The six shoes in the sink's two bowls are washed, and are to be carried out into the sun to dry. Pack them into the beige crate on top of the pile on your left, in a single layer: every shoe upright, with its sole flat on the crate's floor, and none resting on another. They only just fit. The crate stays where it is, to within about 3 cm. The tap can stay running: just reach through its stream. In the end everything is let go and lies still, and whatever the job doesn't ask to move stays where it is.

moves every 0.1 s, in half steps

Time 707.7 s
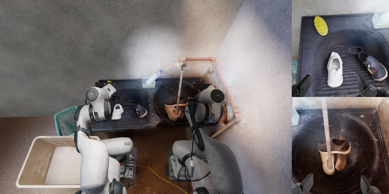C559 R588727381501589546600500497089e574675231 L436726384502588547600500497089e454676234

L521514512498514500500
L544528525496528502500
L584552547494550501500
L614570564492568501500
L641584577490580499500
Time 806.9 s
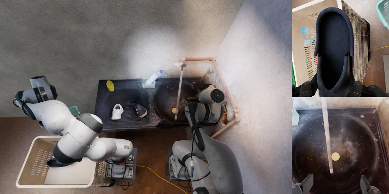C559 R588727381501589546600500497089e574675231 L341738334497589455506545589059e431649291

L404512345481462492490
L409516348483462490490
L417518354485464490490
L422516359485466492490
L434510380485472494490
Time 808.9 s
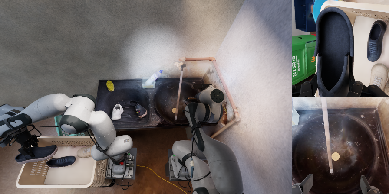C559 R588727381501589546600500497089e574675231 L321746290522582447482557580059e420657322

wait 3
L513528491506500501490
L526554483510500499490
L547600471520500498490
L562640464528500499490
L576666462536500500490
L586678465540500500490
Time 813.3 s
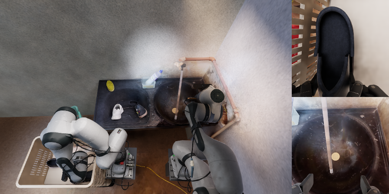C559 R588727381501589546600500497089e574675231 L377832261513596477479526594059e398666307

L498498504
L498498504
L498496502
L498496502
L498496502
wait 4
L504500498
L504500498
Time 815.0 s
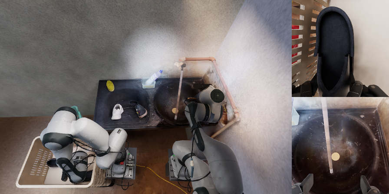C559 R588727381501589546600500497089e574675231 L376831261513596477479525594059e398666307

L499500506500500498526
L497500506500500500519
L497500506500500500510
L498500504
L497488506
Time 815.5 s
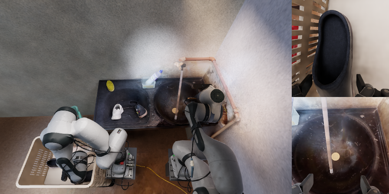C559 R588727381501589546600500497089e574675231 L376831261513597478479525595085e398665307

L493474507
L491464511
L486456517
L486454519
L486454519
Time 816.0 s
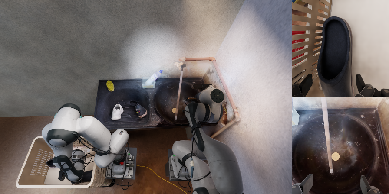C559 R588727381501589546600500497089e574675231 L374825262513596477479525594084e405661309

L484456516
L480456514
L473454511498500500500
L467450511
L449442509494498499500
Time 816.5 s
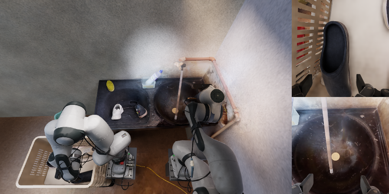C559 R588727381501589546600500497089e574675231 L372818264514597478480524595084e414656310

L429434507494498499500
L397420505492498501500
L371410500490498501500
L343396500488498501500
L325386500486498501500
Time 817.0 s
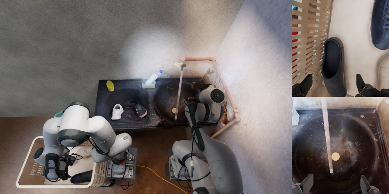C559 R588727381501589546600500497089e574675231 L358806267516597480481523595084e420653308

L323368503482498500500
L328356508482498500500
L353340519482498500500
L377328525482500500500
L422344568484510498500
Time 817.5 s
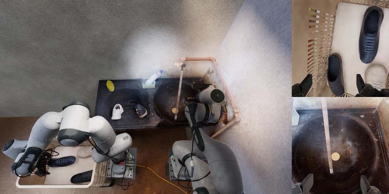C559 R588727381501589546600500497089e574675231 L331778273518596477484526595084e421653307

L460362608486522497500
L507406648488532497500
L537442667492538497500
L560472673496542498500
L572488675500546500500
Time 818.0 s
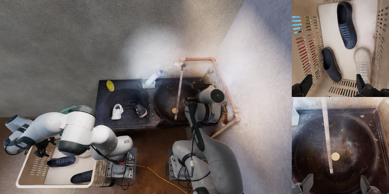C559 R588727381501589546600500497089e574675231 L336765300519594471509528596084e429650298

L583498670500548500500
L589500666500550500500
L596500661498552498500
L596502657496554498500
L599504651494558497500
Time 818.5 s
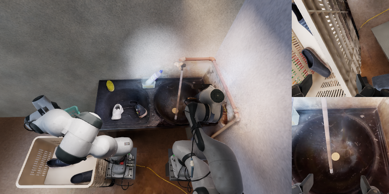C559 R588727381501589546600500497089e574675231 L356766333515594470543521588084e432649291

L601506649494560497500
L607508648494564495500
L611510648495564493500
L615512647493564493500
L613516647491564493500
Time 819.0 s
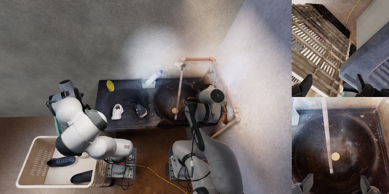C559 R588727381501589546600500497089e574675231 L380767361509593466577516562084e434649296

L613520645489562493500
L611520646486562495500
L611520648486562497500
L613522651484560498500
L619532647484556498500
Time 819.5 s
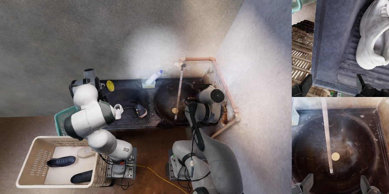C559 R588727381501589546600500497089e574675231 L406768385502592462596509527084e440649311

L624544644484554500500
L614574625486544503500
L605598610487534505500
L580614585489522507500
L559620571493512507500
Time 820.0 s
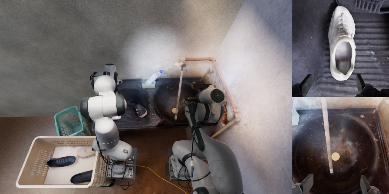C559 R588727381501589546600500497089e574675231 L430778402495590457600506502084e450654329

L534608556495506508500
L521592546497504508500
L508566537499502508500
L503546532499502506500
L499534528501500506500
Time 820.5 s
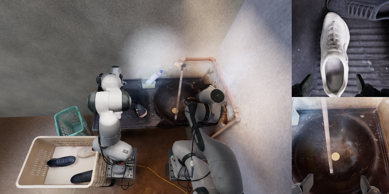C559 R588727381501589546600500497089e574675231 L434788405494589455600507500084e454659338

L497528526501500506500
L497528524501500506500
L498528522501500506500
L498528518499500506500
L499524512
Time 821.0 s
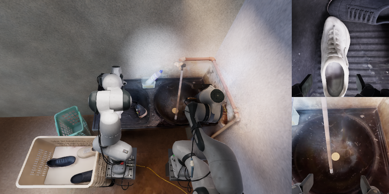C559 R588727381501589546600500497089e574675231 L434790408493590456600508499084e455660340

L499516508
L500506504
hold
L500492500
L500492498
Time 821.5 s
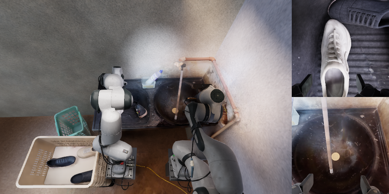C559 R588727381501589546600500497089e574675231 L434792409491589456600510499084e456662343

L501492494
L501494492
L503494492
L503494492
L503494492
L503496492
L503498490
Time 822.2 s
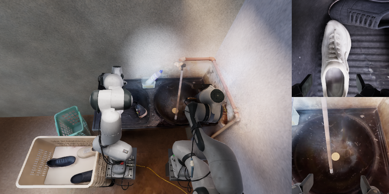C559 R588727381501589546600500497089e574675231 L434792410491589456600510500084e456662342

L501500490
L501500492
L498500496
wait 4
L495512491504502502500
L492526485506506505500
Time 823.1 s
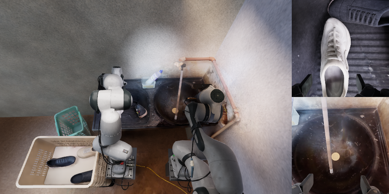C559 R588727381501589546600500497089e574675231 L434792408492589455600509500084e456662342

L488540479508508505500
L484550476509508507500
L484554476509508507500
L484556478508506505500
L486552482508506505500
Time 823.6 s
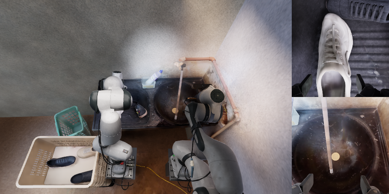C559 R588727381501589546600500497089e574675231 L433800402490590458599510498084e455661341

L485550486506506505500
L485544492506504505500
L482542496504504504500
L484532502504504504500
L485526508504504504500
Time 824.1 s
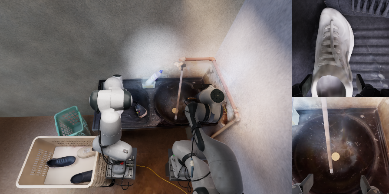C559 R588727381501589546600500497089e574675231 L432805399490590458599510498084e456662342

L487520513504504504500
L487516513504504504500
L487516513504504504500
L487516513504504504500
L487514511502504504500
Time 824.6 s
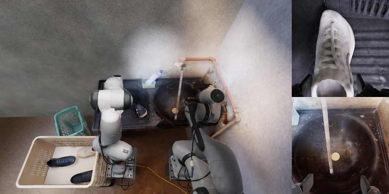C559 R588727381501589546600500497089e574675231 L432807400489591460599511498084e456662342

L489510507
L493506505
L495500506
L497496506
L499496506
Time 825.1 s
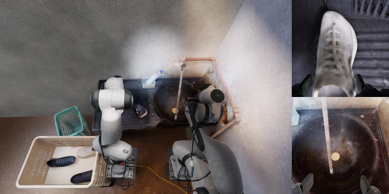C559 R588727381501589546600500497089e574675231 L431808400487591460599512496084e456663343

L500496504
hold
hold
hold
hold
L500498498500500500460
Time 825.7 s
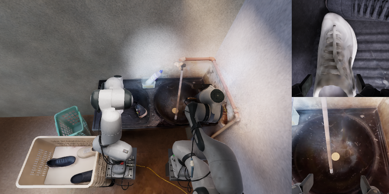C559 R588727381501589546600500497089e574675231 L431808401487591460599512496084e456663343

L500498498500500500460
L500500498500500500460
L500500498500500500460
L500502496500500500460
L501506494500498500460
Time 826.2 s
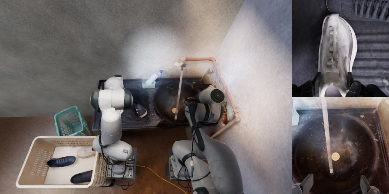C559 R588727381501589546600500497089e574675231 L430807401487591460599513496055e456663343

L501506494500498500460
L501506494500498500460
L501494492
L501482490
L501470488
L502458484
L502450482
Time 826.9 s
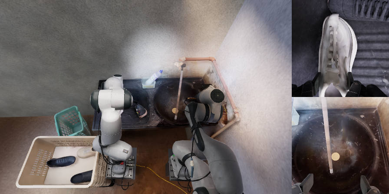C559 R588727381501589546600500497089e574675231 L430806401487591460599513497055e456662343

L506442483
L508448485
L510456485
L510466485
L508472485
